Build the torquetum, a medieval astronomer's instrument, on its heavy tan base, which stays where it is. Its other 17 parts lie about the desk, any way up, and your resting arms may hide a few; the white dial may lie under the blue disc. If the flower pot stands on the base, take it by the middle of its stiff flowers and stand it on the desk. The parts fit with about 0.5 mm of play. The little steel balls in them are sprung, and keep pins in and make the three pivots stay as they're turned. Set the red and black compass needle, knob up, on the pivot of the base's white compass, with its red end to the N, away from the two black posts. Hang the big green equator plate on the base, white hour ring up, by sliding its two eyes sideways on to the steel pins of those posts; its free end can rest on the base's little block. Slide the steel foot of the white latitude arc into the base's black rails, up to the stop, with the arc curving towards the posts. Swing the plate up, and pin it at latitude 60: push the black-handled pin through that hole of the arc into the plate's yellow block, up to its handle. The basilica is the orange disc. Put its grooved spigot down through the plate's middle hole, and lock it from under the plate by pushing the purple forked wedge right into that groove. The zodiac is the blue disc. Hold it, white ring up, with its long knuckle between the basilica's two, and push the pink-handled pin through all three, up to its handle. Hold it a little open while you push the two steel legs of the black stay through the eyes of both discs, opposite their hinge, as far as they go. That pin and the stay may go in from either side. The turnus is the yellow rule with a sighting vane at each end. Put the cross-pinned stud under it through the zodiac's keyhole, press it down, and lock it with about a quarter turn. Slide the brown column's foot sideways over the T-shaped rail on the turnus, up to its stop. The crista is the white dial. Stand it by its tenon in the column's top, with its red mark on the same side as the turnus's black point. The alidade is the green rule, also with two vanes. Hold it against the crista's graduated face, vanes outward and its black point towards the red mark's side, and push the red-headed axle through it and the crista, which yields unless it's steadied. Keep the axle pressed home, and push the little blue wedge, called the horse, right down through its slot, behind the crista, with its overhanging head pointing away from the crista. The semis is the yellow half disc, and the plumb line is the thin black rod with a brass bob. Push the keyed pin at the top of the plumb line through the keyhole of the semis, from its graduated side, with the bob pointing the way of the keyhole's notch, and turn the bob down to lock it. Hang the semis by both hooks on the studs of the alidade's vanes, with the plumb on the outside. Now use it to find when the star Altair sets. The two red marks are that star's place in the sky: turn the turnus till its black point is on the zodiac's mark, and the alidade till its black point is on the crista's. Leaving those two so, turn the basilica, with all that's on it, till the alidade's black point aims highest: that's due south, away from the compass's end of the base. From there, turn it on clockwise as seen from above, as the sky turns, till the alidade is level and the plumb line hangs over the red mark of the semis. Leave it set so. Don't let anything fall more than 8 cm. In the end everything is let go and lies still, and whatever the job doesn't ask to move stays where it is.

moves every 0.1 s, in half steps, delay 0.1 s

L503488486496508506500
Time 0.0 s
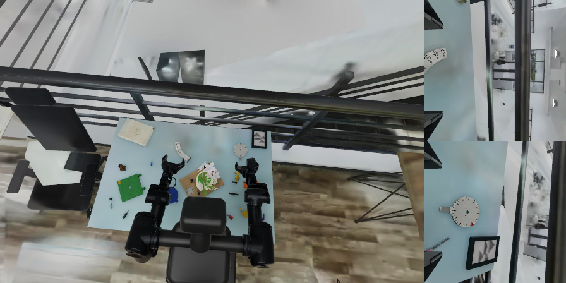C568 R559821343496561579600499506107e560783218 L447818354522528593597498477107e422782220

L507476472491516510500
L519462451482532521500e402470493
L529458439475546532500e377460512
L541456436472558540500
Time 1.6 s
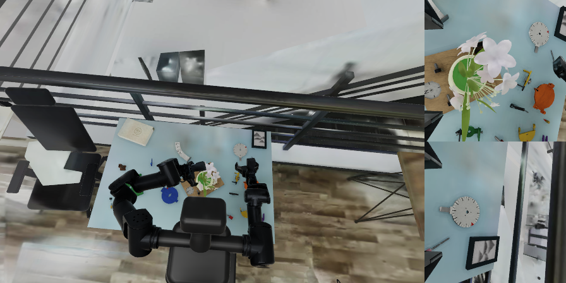C568 R559821343496561579600499506107e560783218 L482808316537592508518501402107e397756282

L536494494498510507500e534464554
L517498500501504504500
L507500502
hold
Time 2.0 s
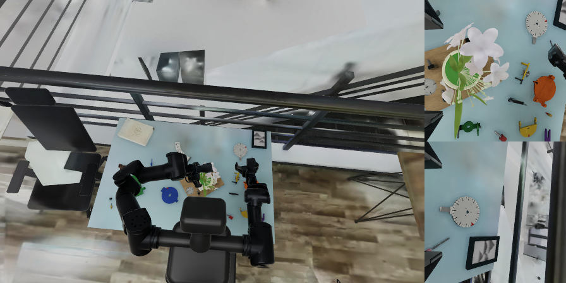C568 R559821343496561579600499506107e560783218 L488807314534594505513501401107e402750291

hold
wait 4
L506514504
L511528507500502500500
L513538506e501480515
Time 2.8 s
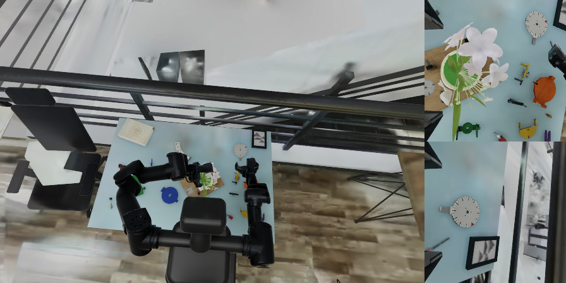C568 R559821343496561579600499506107e560783218 L489809315534594505513501401107e403750291

L511538507498504501500e502478518
L503534509
L503530503
L508528499
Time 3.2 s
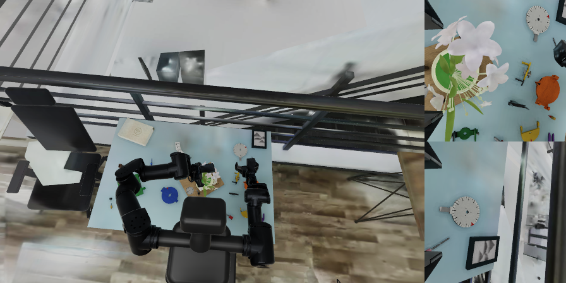C568 R559821343496561579600499506107e560783218 L491815316534594504511500401107e403748293

L510528499
L508530497e508492510
L508528497e508490510
L505526502
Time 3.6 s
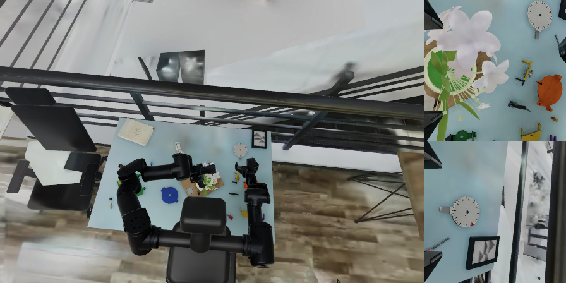C568 R559821343496561579600499506107e560783218 L493821316535594504511500401107e405749294

L508524504
L504514501501500502460
L501506497500500500460
L501502497500502500460
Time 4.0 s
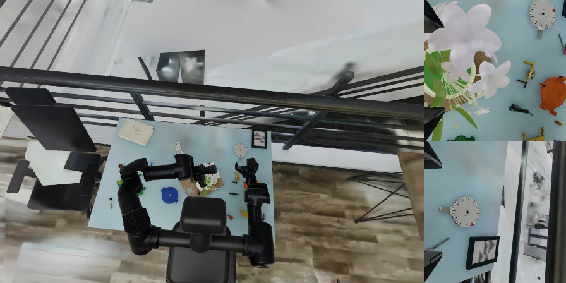C568 R559821343496561579600499506107e560783218 L494824316534594504511500401091e407749295

L499502498500502500460
L497502499500500500460
L498500501500500500460
hold
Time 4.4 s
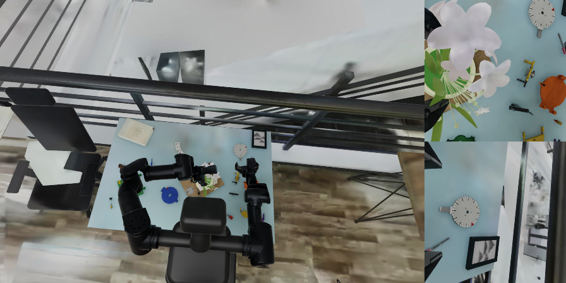C568 R559821343496561579600499506107e560783217 L494824316534594504511500401083e407749295

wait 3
R507506485499496498500 L497482499
R516512469497492499500 L498464501
R535528437492480496492 L504446505
R548536415489470493492e602456434 L505436509
R562546395485460486473e628434431 L494438508e491464516
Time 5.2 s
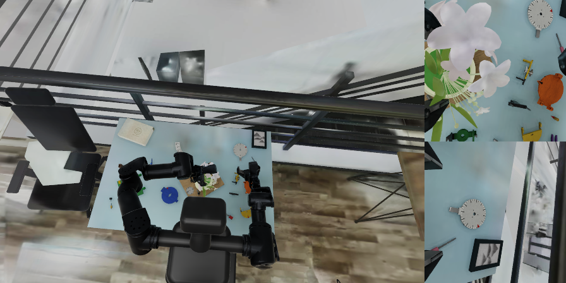C568 R562823335488563577599499517103e568779212 L493818315533594503511499401083e406747296

R565548385481450483477 L488438513e483456517
R564552382477442483463 L438452529501494502490
R566552383475438483476 L401464533497490503490
R567550385477438483464 L376476545496484506490
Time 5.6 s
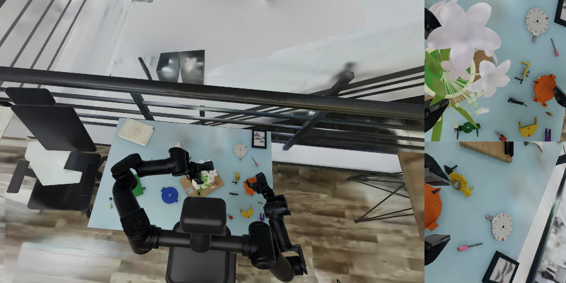C568 R572832314467573560585495552067e591765201 L486808317533594502513497401083e400739296

R569550384477440483476 L376480546495484504490
R565550385478446485483 L375488549495482504490e426442461
R565548390480452486494 L377492553496478506490
R553540405486466490500 L376498557494476506490
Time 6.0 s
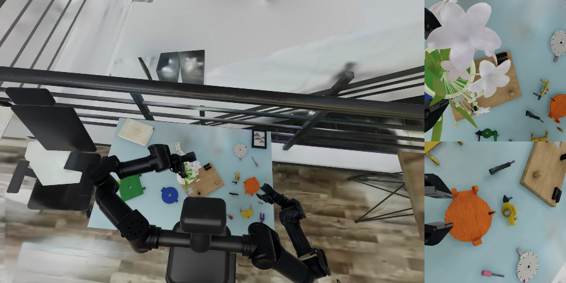C568 R584840293455583533556497583036e606749201 L461805326531595501524493403083e384729289

R543534419489476493500 L379500558493474505490
R530524441492486496500 L377504561495472504490
R524516460495492498500 L380506562495472504490
R512508479 L380510562495470504490
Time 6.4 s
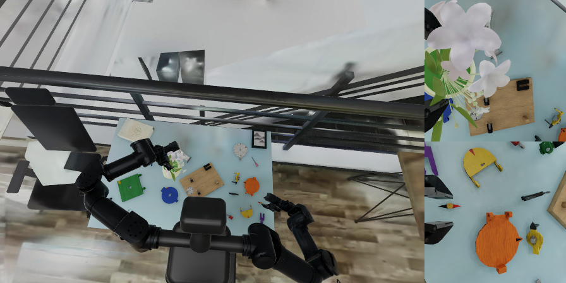C568 R591846279454586521543500591035e610744201 L437806337527596501541489410083e377723282

R506504494 L382510561497468503490
L380510562499468503490
L380510562499466503490
L379510560501466504490
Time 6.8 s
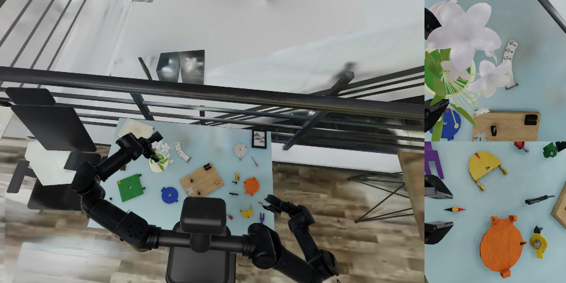C568 R592847277454587520542501591035e610743201 L417808348526597504557488419083e375722280

L381510560503466503490e508516506
L382510557504464501490e512520509
L384512554506462500490
L378512550509460501490
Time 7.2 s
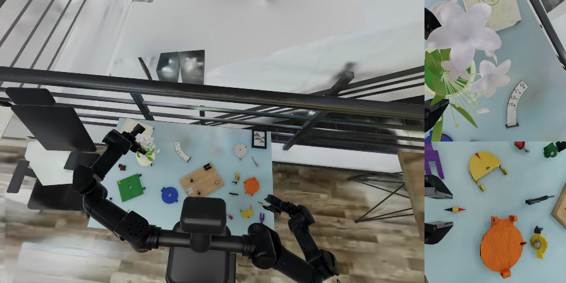C568 R592847277454587520542501591035e610743201 L389810361522597512578490438083e376724281

L379512548511458502490
L394520536514454503490
L414528527517452505490
L467534510513464502490
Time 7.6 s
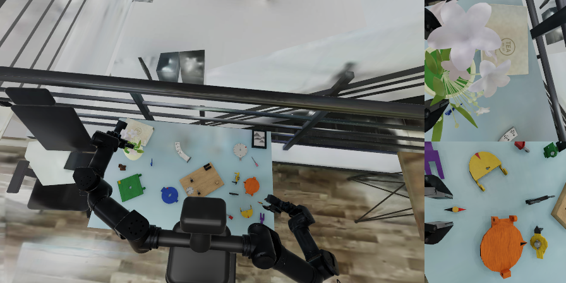C568 R592847277454587520542501591035e610743201 L366813369513596526593497464083e379727284

L510536499511478500490
L524534496504492501490
L511530496
L505528502
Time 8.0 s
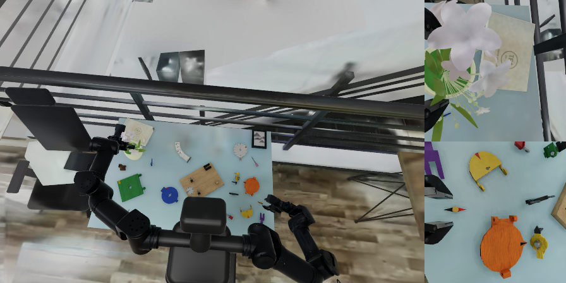C568 R592847277454587520542501591035e610743201 L366820369508594533597500477083e379731282

L503528503
L501530502
L500530500
L502530499
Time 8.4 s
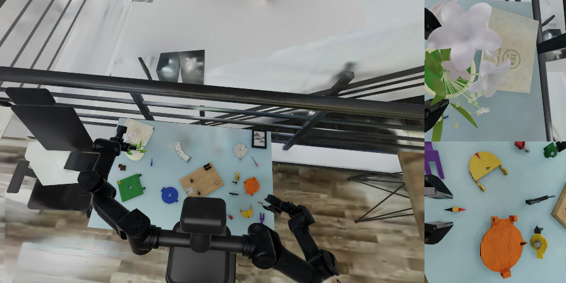C568 R592847277454587520542501591035e610743201 L366826370508594534597500477083e381734283

L502528499
L502518499
L502508499
hold
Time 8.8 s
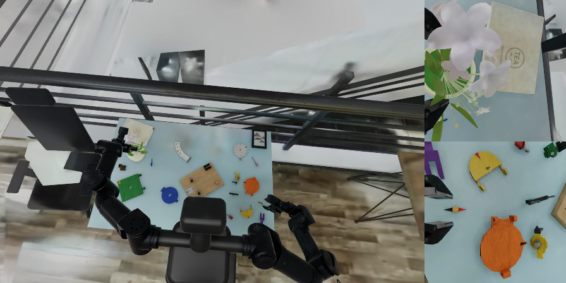C568 R592847277454587520542501591035e610743201 L366830369508594533597500477083e383736284

hold
R492512501500498500500 L501500502502500499524
R484526504503496501500 L501500502502498499524
R477534508 L500498500500498500521
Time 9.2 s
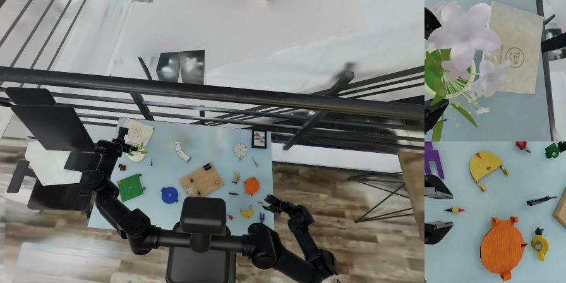C568 R591848277454587519540501592035e610744201 L366830370508594534597500477091e383736284

R476538511 L499500498500500500508
R479530512
R483522511
R492510507500500500465
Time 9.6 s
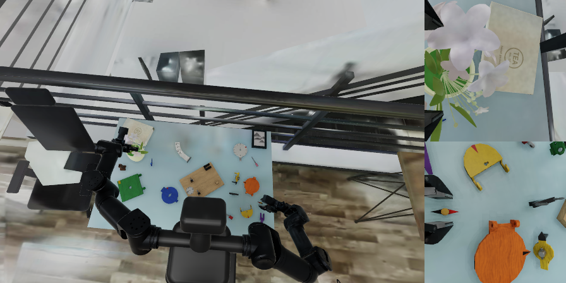C568 R587855278454587519540500592035e608749203 L366830370508594534597500478106e383736284

R495504504500500500465
R499500503500500500477
R498500501500500500490
R498500501500500500490
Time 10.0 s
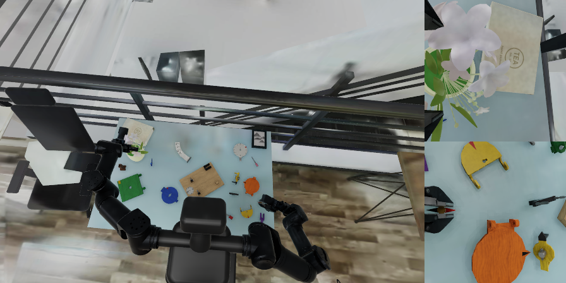C568 R587856279454587519539500592011e607750204 L366830370508594534597500478106e382736284

R498500501500500500490
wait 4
R500486500 L499486496
R500472500 L497472491
R490450501499500504490 L493462487
R475436502497500510490 L496462489
R433436509495496515490 L499462490
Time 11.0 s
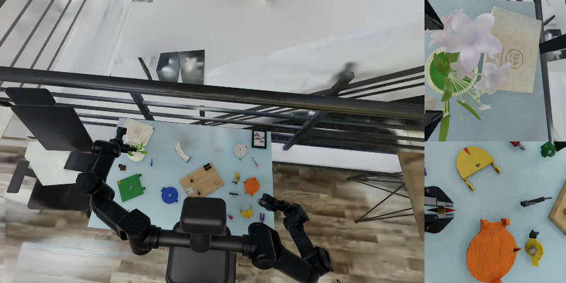C568 R585849280452585519540502592011e609747203 L366825367508594534598500478106e378733281

R398440513492492518490 L499460490
R373448520494488519490 L496458489
R371456525498484518490 L494458489
R365464527498482518490 L496454482499502503500
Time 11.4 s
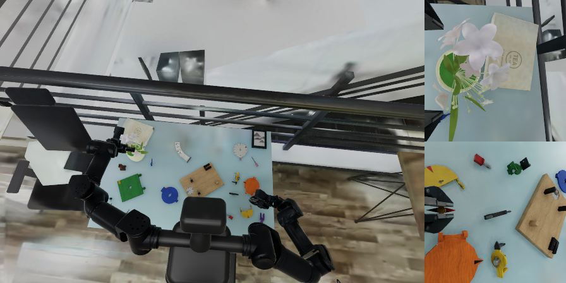C568 R568839281443581512535511593011e609746203 L365818365508594534597500478106e374730277

R366468529500480517490 L495448474497504503500
R363470532502478516490 L503452437491518512491
R363474532503476514490 L510458403483532519491
R361476533506472511490 L525496381475544526471
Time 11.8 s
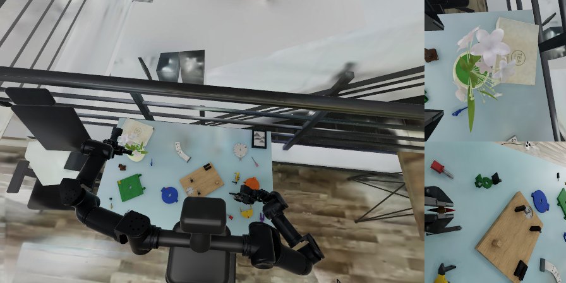C568 R539833285433574500518517597011e604757213 L365808355505596528595504469102e369723269

R361478533507470508490 L540528380474550528476
R360480531506468504490 L553560381473552525462
R360484531507466502490 L553572386472550523474
R360488531511464500490 L555584393473548520469
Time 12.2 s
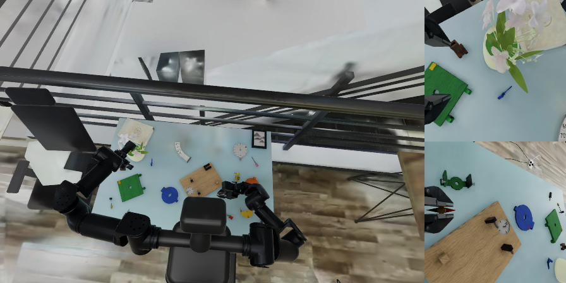C568 R516831289431572489500515599011e595768224 L371812335494599514580513442071e365719261

R360492531512464498490 L558590401474546518481
R361498528514462493490 L564596405475542513485
R361502528517460488490 L564598411476540511493
R375512526518462485490 L555588427482532509500e522560515
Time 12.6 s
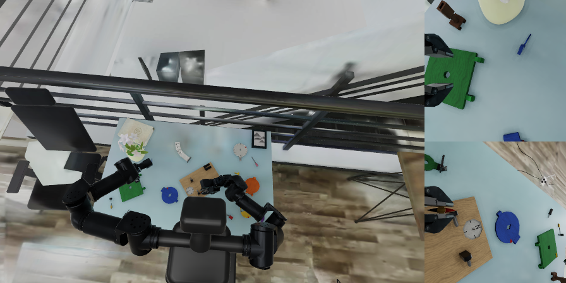C568 R486831294440576476472508596011e576776245 L382831315482598501553510416039e366726263

R387520523519464482490 L551576439485526505500e524558515
R425532516517472483490 L540556456488516502500
R452534509514478486490 L528540471492510501500
R482536504507488491490 L509520488
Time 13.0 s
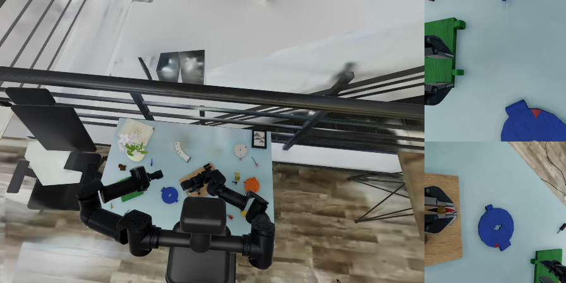C568 R467837297455586474452501588011e559776260 L391844305478598495539504408037e370735266

R492530503e492492518 L502508495
R499530503e500492513
R503528503
R503516501
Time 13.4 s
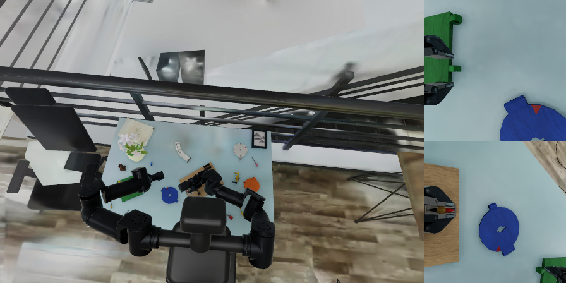C568 R466843298458587475449500586011e556775264 L392845304478597494538503407037e371736266

R500504500
hold
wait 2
R498504501
R501508502499502503490
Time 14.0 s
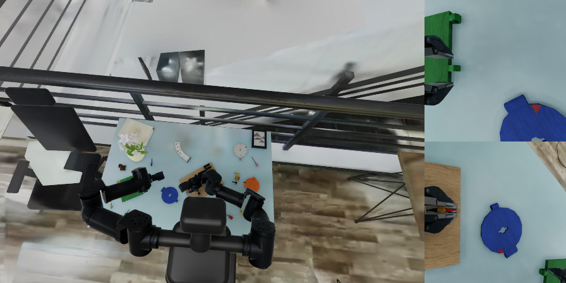C568 R466844298458587475448500586011e556775264 L392845304478597494538503407037e371736266

R503510501
R504510501
R504508501
R502504499e506496506
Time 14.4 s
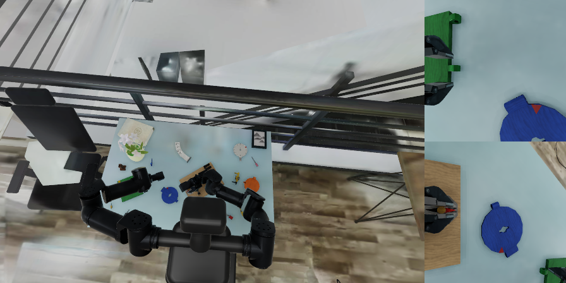C568 R466846298457587475449500586011e556775264 L392845304478597494537503407037e371736266

R502504499
R505506502
R503508501
R503510501
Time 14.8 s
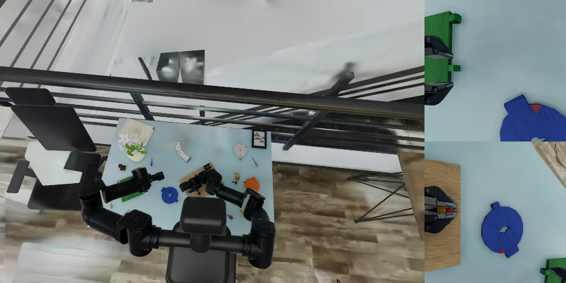C568 R466846298457587474449500586011e556775264 L392845304478597494537503407037e371736266

R502508499
R500508500
R500508500e503494509
R500508500e504492511
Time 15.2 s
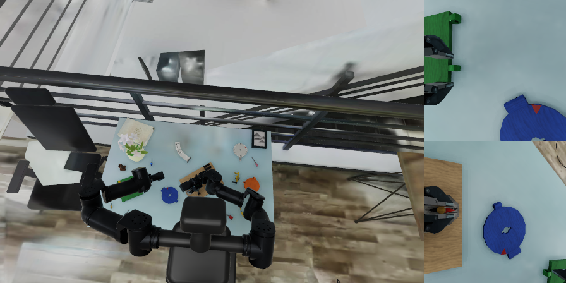C568 R466848298457587474449500586011e556774265 L392845304478597494537503407037e371736266

hold
hold
hold
hold
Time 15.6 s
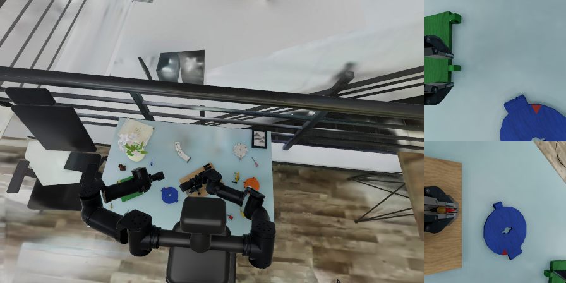C568 R466849298457587474449500586011e556774266 L392845304478597494537503407037e371736266

R500500500501500502516 L496506499504500492500
R500500500501500502516 L494512500505500483500
R500500500500500500514 L482516496505498479500
L482516496505498477500
L479518495505498479500
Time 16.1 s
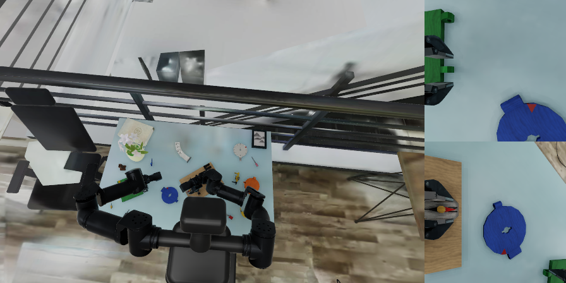C568 R466849298457587475449500586026e557774266 L392848305491600499537502407037e368733262

L482520496503498480500
L485524495502498489500
Re506492511 L489528493
Re507492513 L500528494
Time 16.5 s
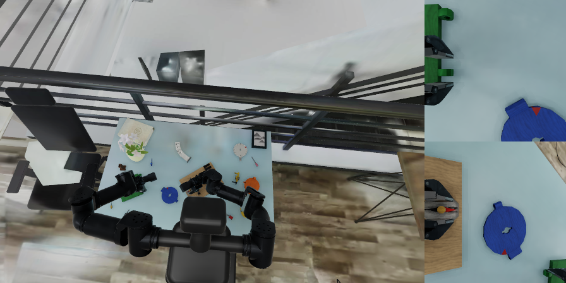C568 R466849298457586474449500586026e557774266 L389852305501600502538501407037e366731259

R503500503 L504526494
L501516496498500501463
L501506496498500501463
L499502498498500501475
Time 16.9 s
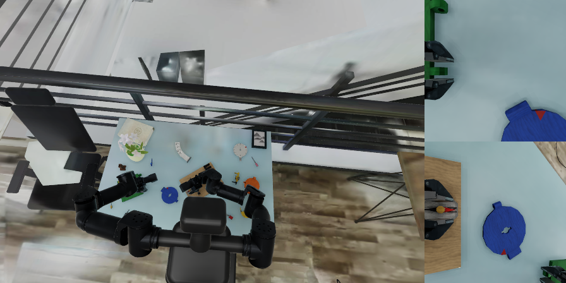C568 R466849298457587474449500586026e557773268 L389856304501600502538501407019e367733260

L499500498499498498488
L499500498499498498488
L499500496500500500488
hold
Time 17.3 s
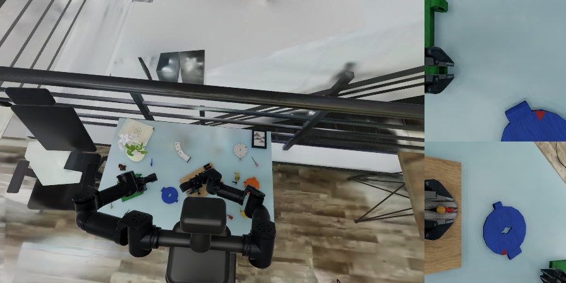C568 R466849298457587475449500586026e557773268 L389856304502600501538501408012e367733260

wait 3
R508488504 L499486498
R513476506 L499474498
R517468511 L504450505499490496490
R517466513 L508432510500478494490
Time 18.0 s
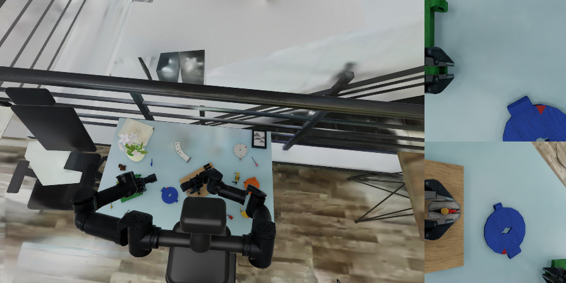C568 R467846298457587474449500586026e559772268 L389853303502600500539499408012e366731259

R514456522506500500500 L521414522500462487490
R511446532511498500500 L534406528498450482490
R501424557524496502500 L544404540497446480490
R497408580537498502500 L548406540497446480490
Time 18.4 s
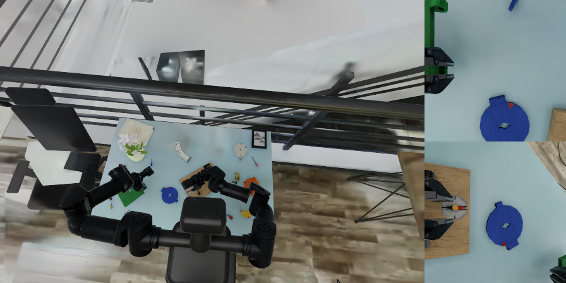C568 R470837303457588479448495585026e563770270 L395838304512599498564490424012e364723256

R489396589543496502500 L555408542494448477490
R487396589543494502500e511458547 L555408542491450474490
R486398590546494503500 L559408547490452472490
R486398592547492502500 L561406546489452468490
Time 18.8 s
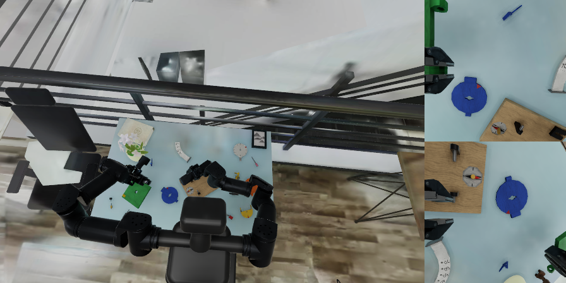C568 R468817320456590504446471579026e566763277 L408820309531595497584471454012e363719257

R484396585546492503500 L568402548485456465490
R483392583546492503500 L567402546485460463490
R479388578547490502500 L574400548486466460490
R478386574547488502500 L575400543485470459490
